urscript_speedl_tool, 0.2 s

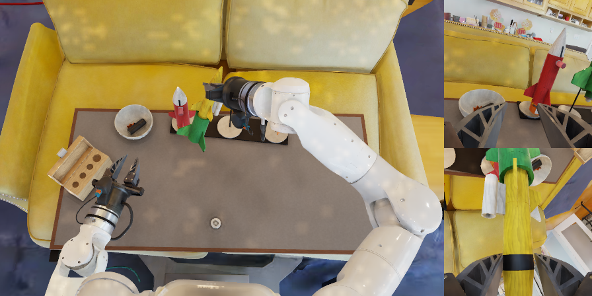R -3 902 581, -54 62 56, -84 -42 -34, 30. L -238 1074 440, 28 12 95, 95 -21 -25, 31. Camera 1459, 2 91 41, 100 -2 0

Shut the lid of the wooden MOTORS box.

speedl(in_tool([-0.014, 0.001, 0.014, -0.05, -0.25, -1.00]), a=5) # right
rq_move(255) # right
speedl(in_tool([-0.003, -0.166, -0.019, 1.05, -0.26, -0.21]), a=5) # left
rq_move(153) # left
